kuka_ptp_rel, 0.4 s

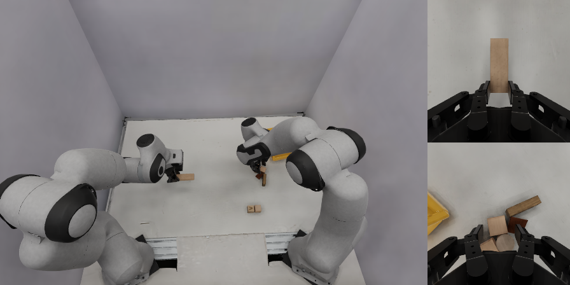R joints -12 21 -15 -131 -8 132 110, 421 -233 43, -22 -30 -93, -81 59 0, 50. L joints 10 -14 27 -164 -14 156 36, 344 204 131, 2 -23 -97, -100 0 -2, 28. Camera -151 49 1168, 55 -2 -84, -3 -100 1

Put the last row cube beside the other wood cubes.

R: PTP_REL {A1 0.02, A2 -0.02, A3 0.01, A4 0.05, A5 0.01, A6 -0.05, A7 0.01}
R: GRIP(50.1)
L: GRIP(0.1)
